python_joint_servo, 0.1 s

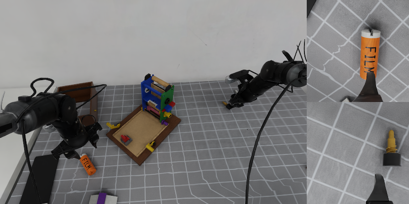R joints -2 122 -83 13 40 -35, 466 -285 58, 27 13 -95, 41 -91 0, 42. L joints -9 92 -49 2 53 -54, 256 268 94, 0 0 -100, 65 -76 0, 48. Camera 11 38 597, 66 2 -75, 0 -100 -3
right.servo_j([-0.032, 2.121, -1.457, 0.227, 0.699, -0.615])
right.gripper.move(0.042)
left.servo_j([-0.162, 1.612, -0.854, 0.033, 0.931, -0.936])
left.gripper.move(0.048)

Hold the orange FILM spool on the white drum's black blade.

right.servo_j([-0.033, 2.121, -1.457, 0.227, 0.701, -0.616])
left.servo_j([-0.141, 1.636, -0.803, 0.065, 0.875, -0.937])
